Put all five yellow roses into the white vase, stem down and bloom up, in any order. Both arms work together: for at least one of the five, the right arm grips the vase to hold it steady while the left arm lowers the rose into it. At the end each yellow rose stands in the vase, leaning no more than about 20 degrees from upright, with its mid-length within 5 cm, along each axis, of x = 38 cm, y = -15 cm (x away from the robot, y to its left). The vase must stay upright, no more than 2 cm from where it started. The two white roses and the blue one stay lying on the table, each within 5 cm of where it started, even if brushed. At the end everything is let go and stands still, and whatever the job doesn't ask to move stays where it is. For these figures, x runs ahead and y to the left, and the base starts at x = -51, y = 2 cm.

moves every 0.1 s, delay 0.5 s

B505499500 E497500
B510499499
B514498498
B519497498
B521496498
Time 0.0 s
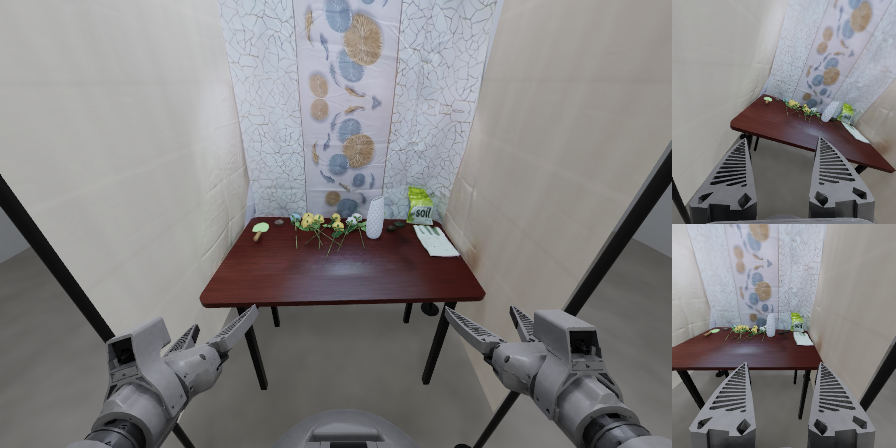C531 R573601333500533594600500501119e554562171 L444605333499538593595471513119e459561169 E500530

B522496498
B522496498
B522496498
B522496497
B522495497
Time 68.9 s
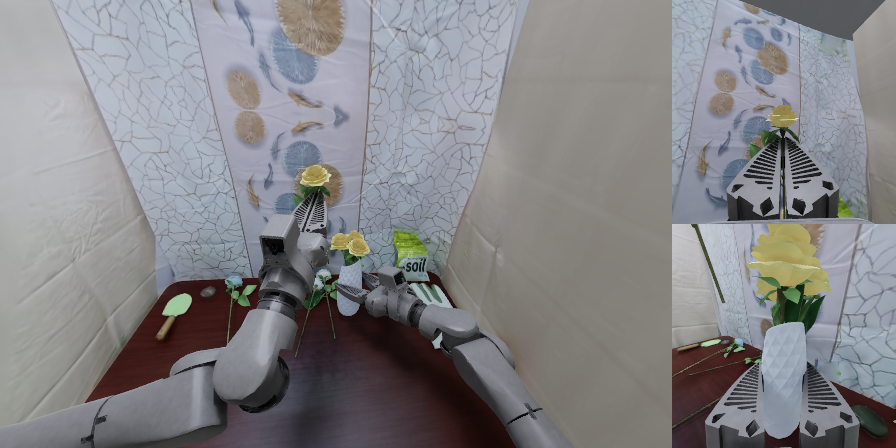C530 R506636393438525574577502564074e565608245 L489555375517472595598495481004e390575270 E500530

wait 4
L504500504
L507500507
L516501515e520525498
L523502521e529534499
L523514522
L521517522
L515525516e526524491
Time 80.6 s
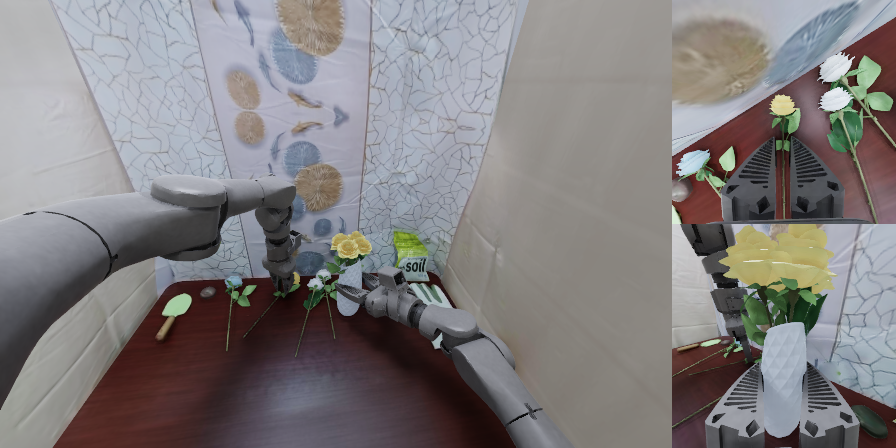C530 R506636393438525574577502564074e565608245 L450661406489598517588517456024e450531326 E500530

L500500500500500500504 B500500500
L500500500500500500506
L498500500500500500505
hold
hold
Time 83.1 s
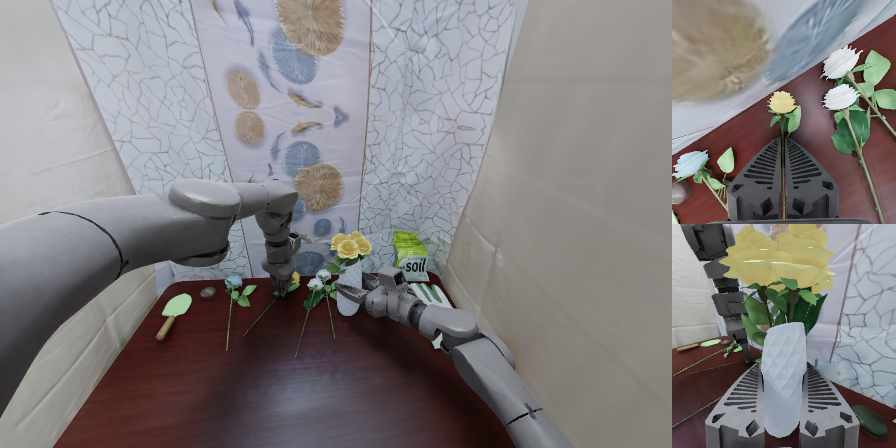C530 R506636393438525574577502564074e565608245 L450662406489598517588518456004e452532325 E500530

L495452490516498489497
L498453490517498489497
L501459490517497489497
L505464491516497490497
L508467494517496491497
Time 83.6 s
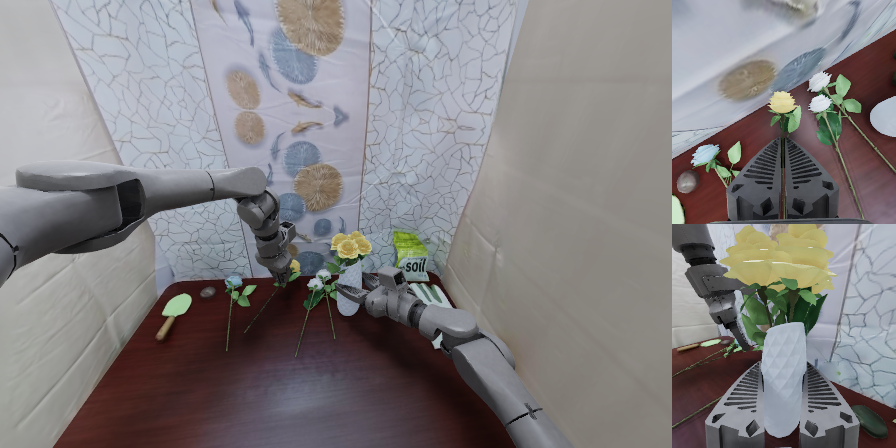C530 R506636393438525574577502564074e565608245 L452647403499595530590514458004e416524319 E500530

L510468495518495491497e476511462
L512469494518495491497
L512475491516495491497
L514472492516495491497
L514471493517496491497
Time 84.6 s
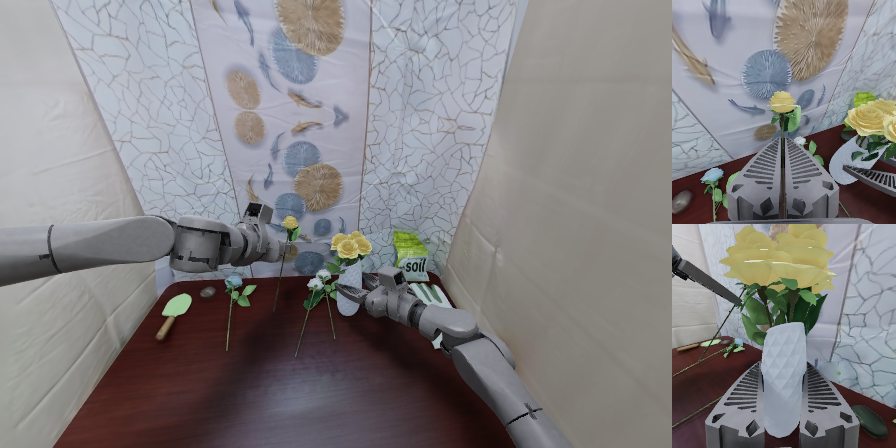C530 R506636393438525574577502564074e565608245 L462607400519556581597503475004e380526283 E500530

L510477483515502489497e499523491
L504479481515504489497e497520486
L500490476513506489497
L496487477514506489497
L496483478515506490497
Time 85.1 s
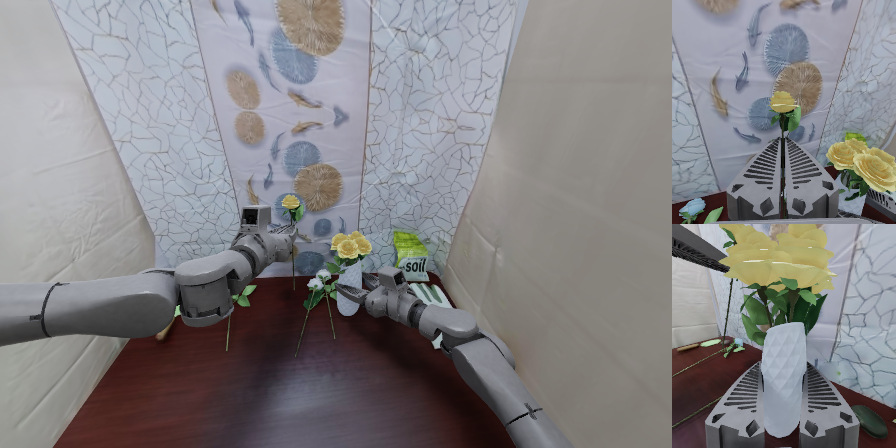C530 R506636393438525574577502564074e565608245 L468590398519524595598494482004e380535281 E500530

L498482477515506490497
L499481477515506489497
L500483479514506490497
L501484480513506491497
L501488485510505494497
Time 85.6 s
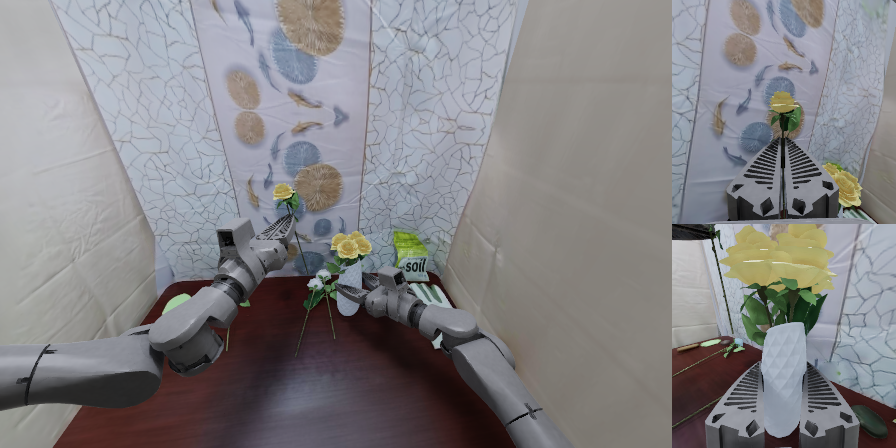C530 R506636393438525574577502564074e565608245 L470576389529492595594482470004e380543276 E500530

L502492490507503496497
L503496494503502498497
L502499497
L502500498
hold
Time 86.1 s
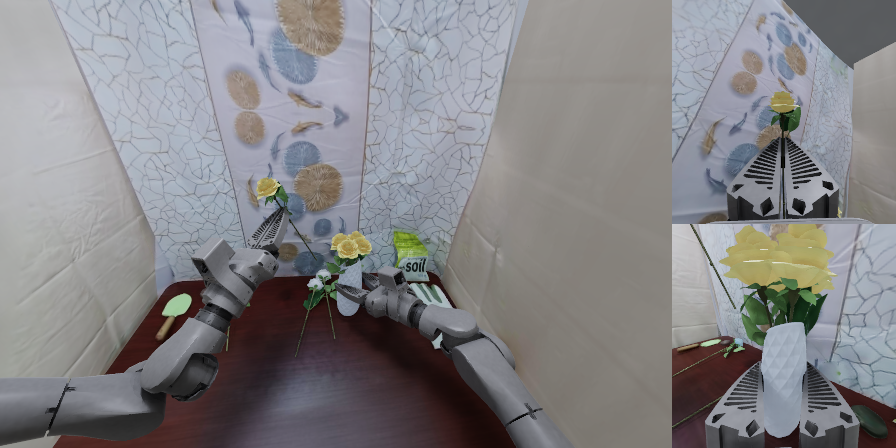C530 R506636393438525574577502564074e565608245 L468566380534464587587475456004e382553278 E500530

L502499499
L502499499
Le500503496
Le500503496
L500506499
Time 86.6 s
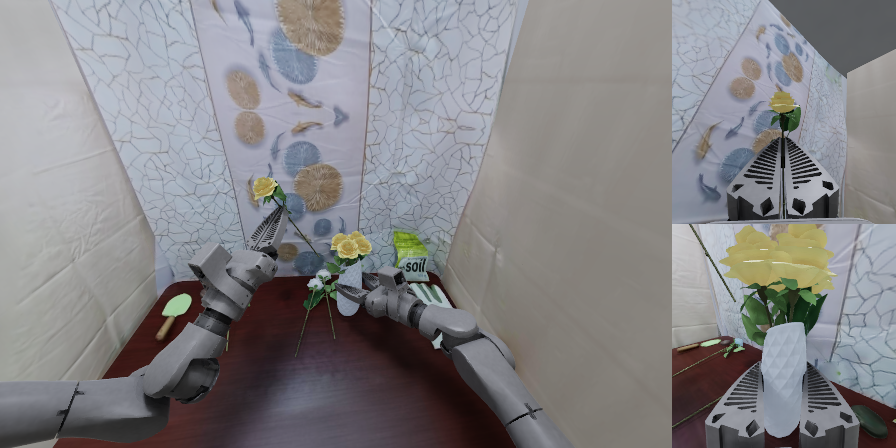C530 R506636393438525574577502564074e565608245 L469565378534460585585475454004e384556278 E500530

hold
L499498501
hold
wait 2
L505501501
L510501503
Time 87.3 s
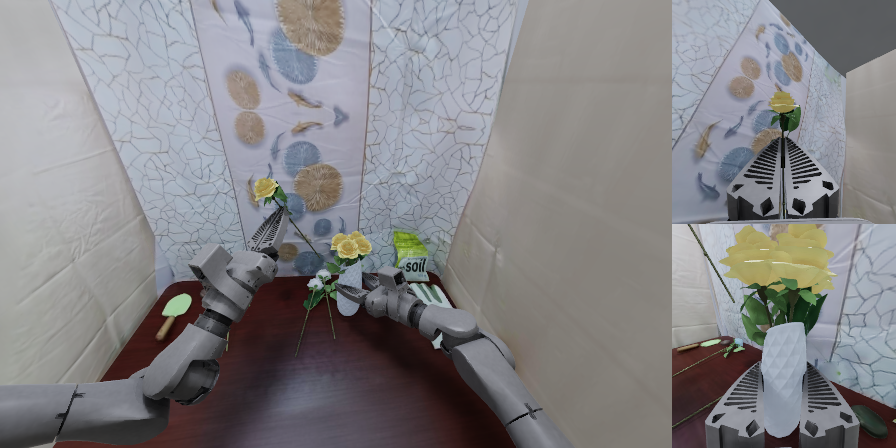C530 R506636393438525574577502564074e565608245 L469565378535460585585475453004e383556278 E500530

L521502505
L530502506
L534508508
L534513509
L521509505e513520503
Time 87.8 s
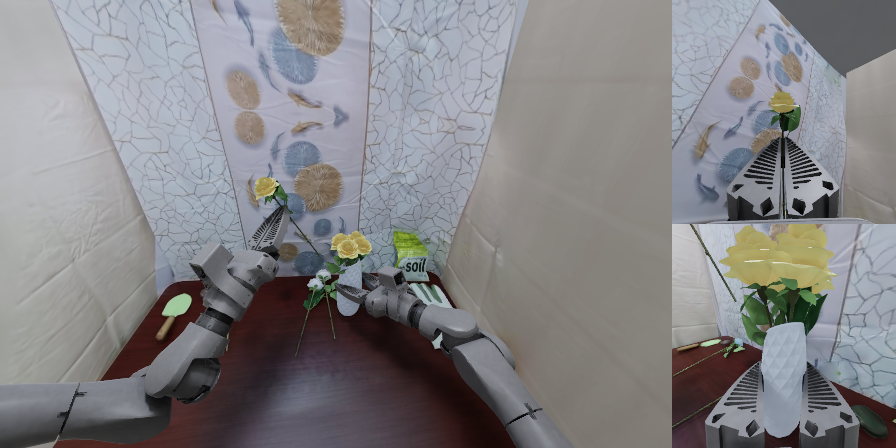C530 R506636393438525574577502564074e565608245 L470565378535460585585474453004e384557278 E500530

L515516504e513522500
L516532505
L515529505
L515526504
L515530505
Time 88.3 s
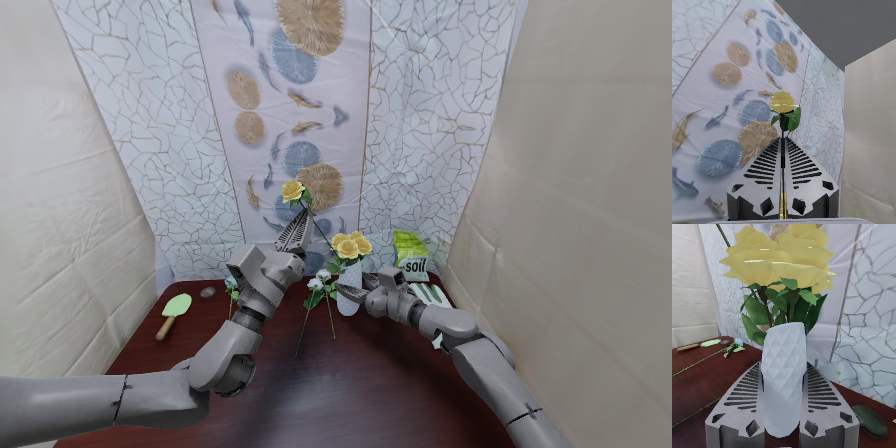C530 R506636393438525574577502564074e565608245 L482568382535460585585475454004e390565283 E500530

L515528504
L516527505499501502497e517518497
L517529507498501505497e514515496
L517531509495501508497
L518525510494502511497
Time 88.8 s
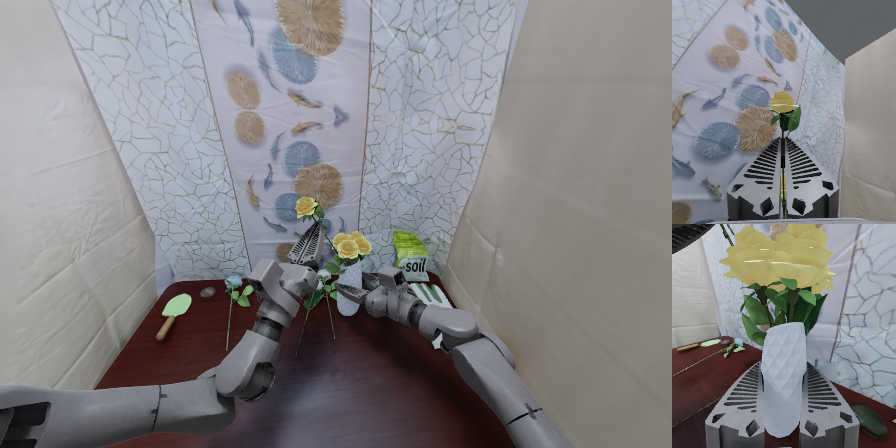C530 R506636393438525574577502564074e565608245 L489581386534460585585475454004e399576285 E500530

L516520510494502512497
L512516508495502510497
L508512506497501507497
L505511505498500505497
L503510504498500503497
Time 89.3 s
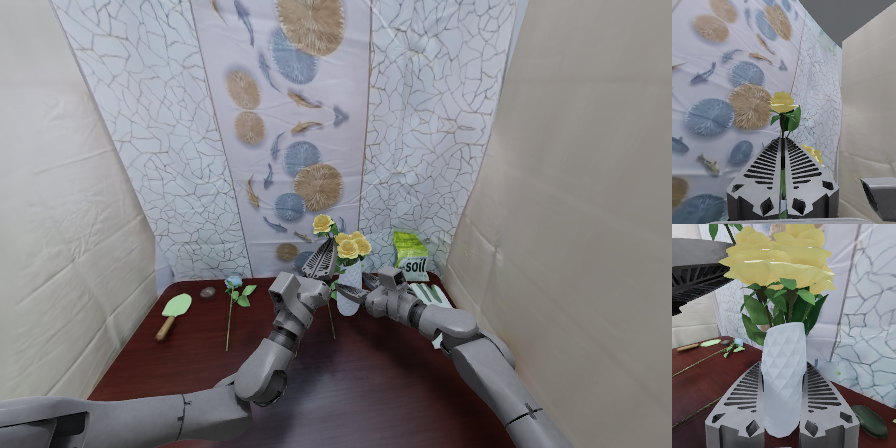C530 R506636393438525574577502564074e565608245 L497595389539467586586480453003e405582285 E500530

L503509503499500502497
L502508503499500502497
L502508503
L501506502
L500506502
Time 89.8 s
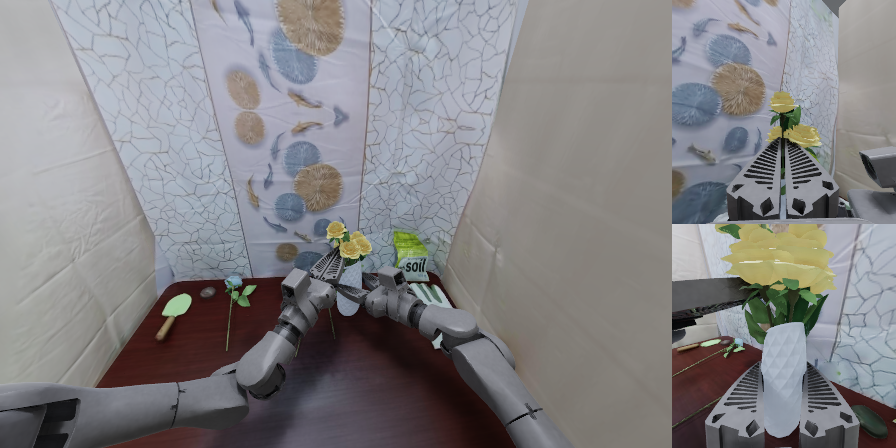C530 R506636393438525574577502564074e565608245 L503603391545478586587489451003e403578287 E500530

L499507502499499501497
L500509502
L500509502
L499508501499500502515e500504495
L498508501499500502515e499503495
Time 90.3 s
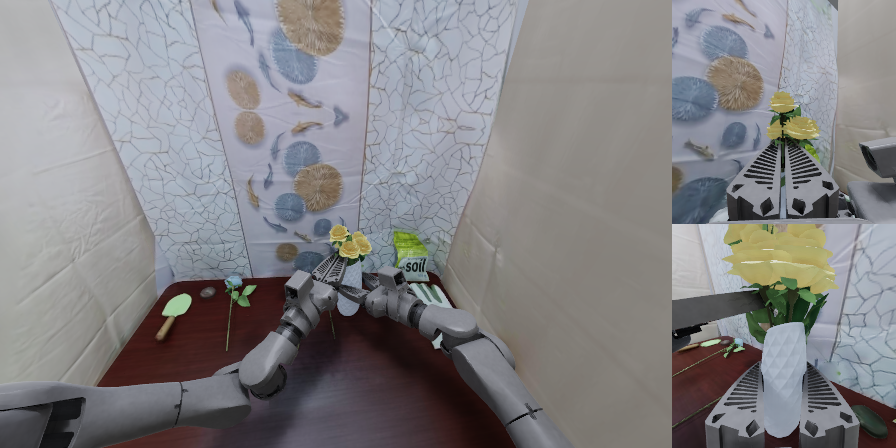C530 R506636393438525574577502564074e565608245 L504606392546479586587490451003e404579287 E500530

L499509499499499501512
L501503499
hold
hold
hold
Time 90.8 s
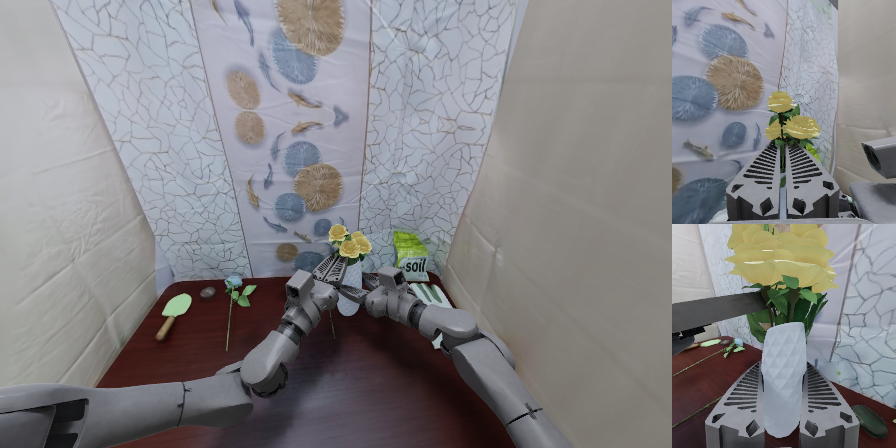C530 R506636393438525574577502564074e565608245 L504607393546480586587491451010e405580287 E500530

hold
hold
hold
hold
L497499497
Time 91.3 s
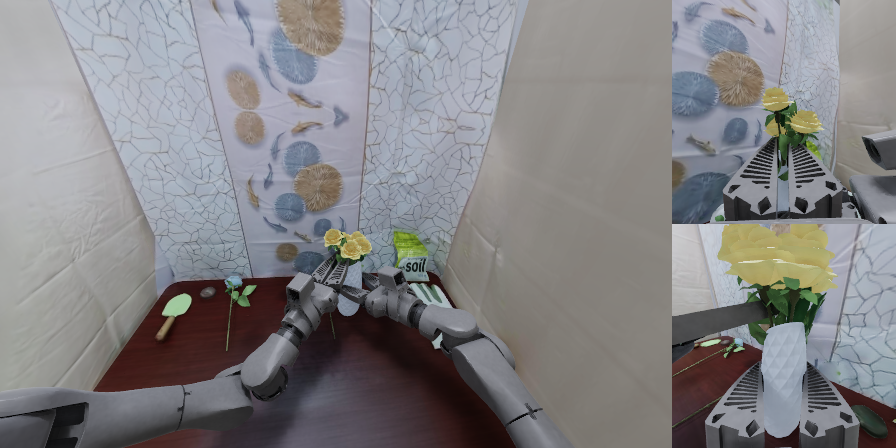C530 R506636393438525574577502564074e565608245 L504609393546481587587491452016e405580286 E500530

L495500493
R499500500500500500532 L492500485
R499501500500500500532 L489500479
R504497495500500500519 L485499475
R508494490 L482498473
R516490482 L481496477
R519488476 L482495481
R516491478 L487495486
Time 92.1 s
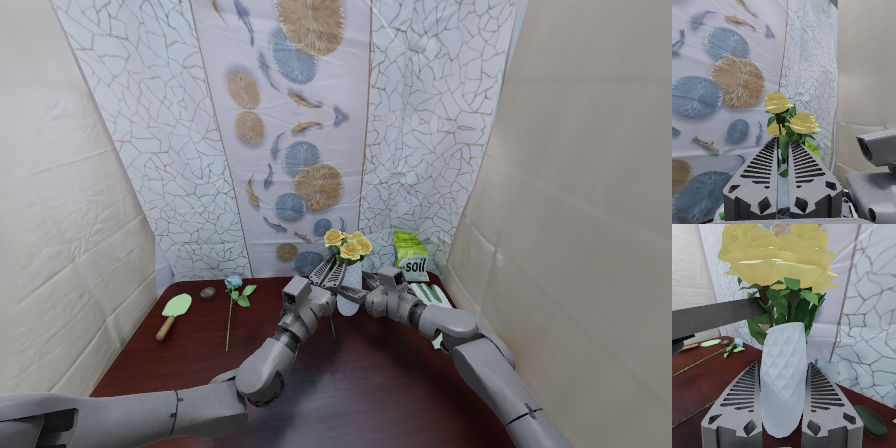C530 R506636393438525574577502564094e566608245 L502608389546480587587491452017e402580284 E500530

R514492479 L488495488
R514492480 L489495489
R513493482 L489495490
R510495484 L491496491e491494490
R506497490 L495498494e494496492
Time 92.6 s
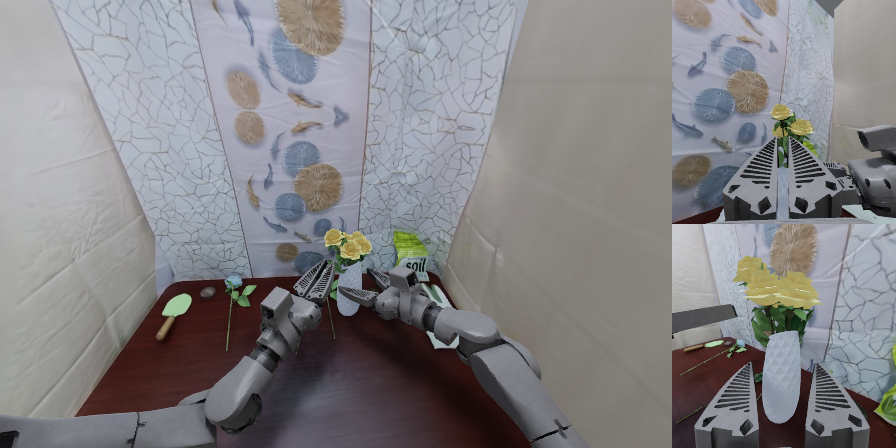C530 R512631386438525574577502564104e569607238 L493606379546480587587491452017e395575278 E500530

R504498492 L497500493
R505497494 L496498493
R504498494 L495497493
R503499495 L495498494
R503498495 L496498495
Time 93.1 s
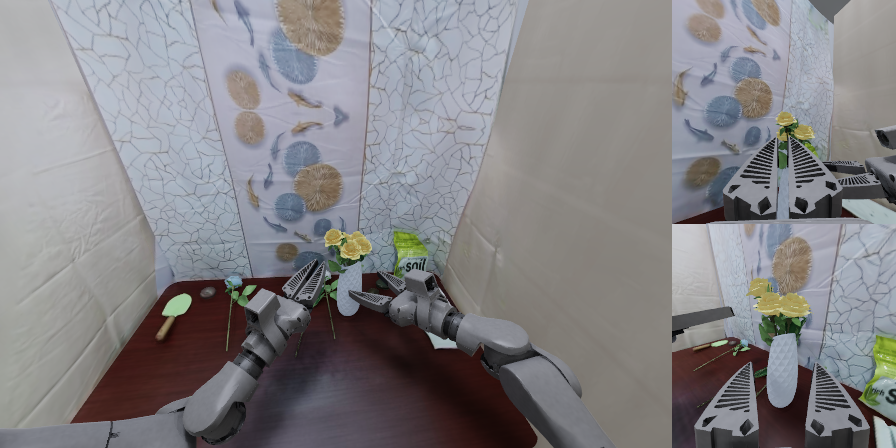C530 R518626378438525574577502564104e573606231 L488603375545480587588491453017e390572275 E500530

R503498496 L497499496
R501500497 L498499496
L497498496
L497498496
L498499497
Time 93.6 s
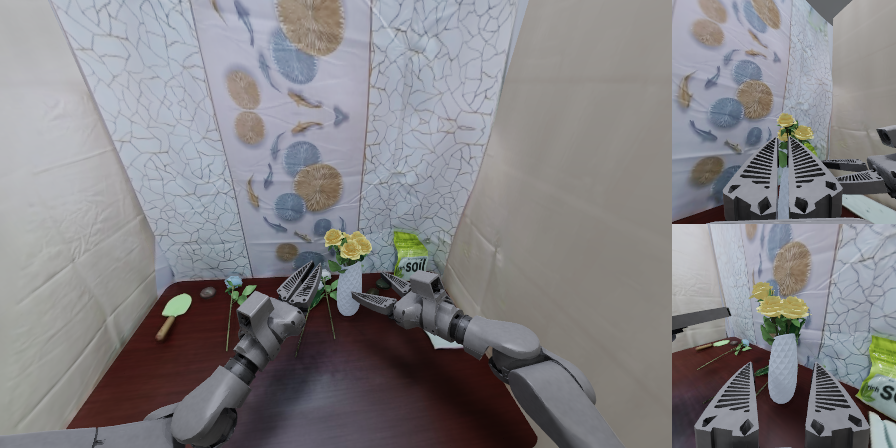C530 R520625376438525574577502564104e574605228 L486602372546481587587491452017e388570273 E500530

hold
hold
hold
hold
hold
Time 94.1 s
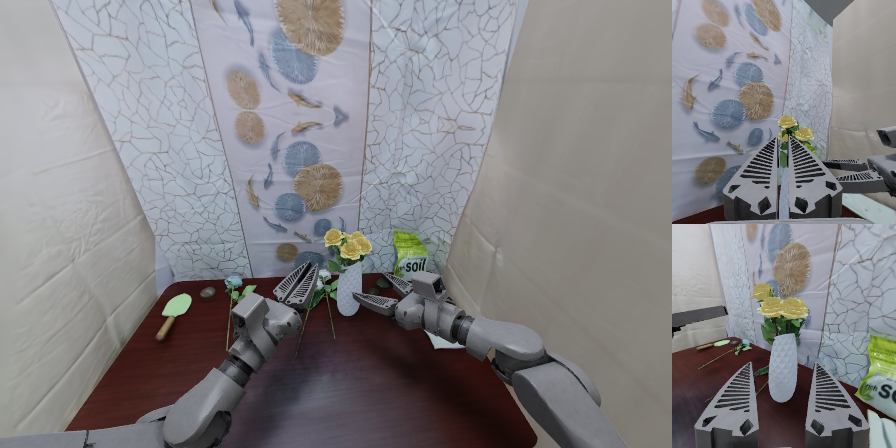C530 R520625375438525574577502564104e574605228 L484601371546481587587491452017e387568272 E500530

hold
hold
hold
hold
hold
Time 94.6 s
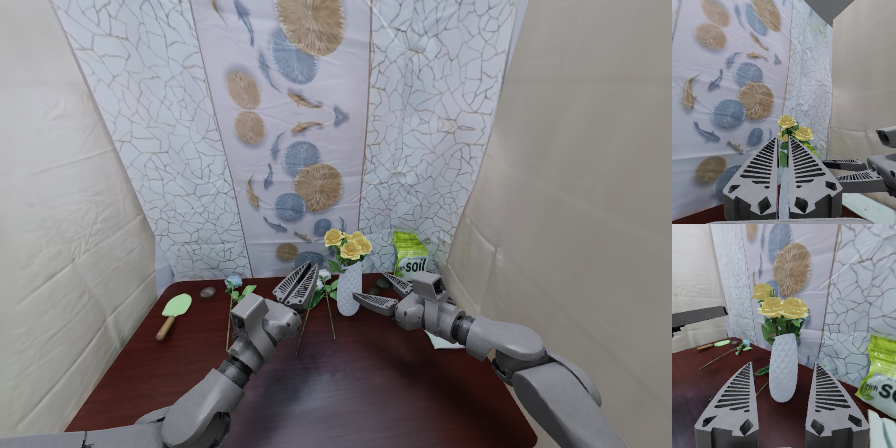C530 R520625375438525574577502564104e574605228 L484601370546481587587491452017e387568272 E500530

hold
hold
hold
hold
hold
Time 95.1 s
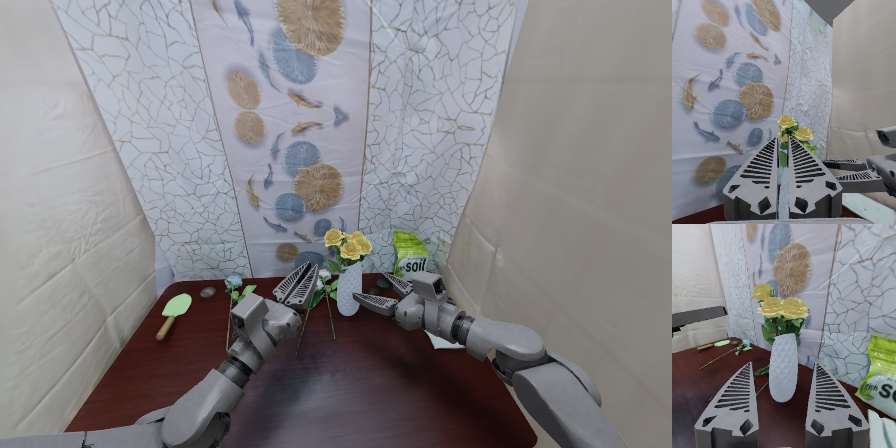C530 R520625375438525574577502564104e574605228 L484601370546481587587491452017e387568272 E500530

hold
hold
hold
hold
hold
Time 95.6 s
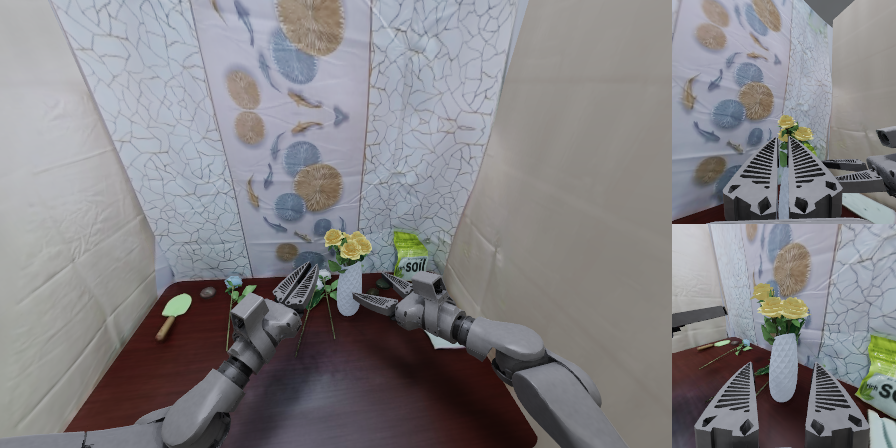C530 R520625375438525574577502564104e574605228 L484601370546481587587491452017e387568272 E500530

done
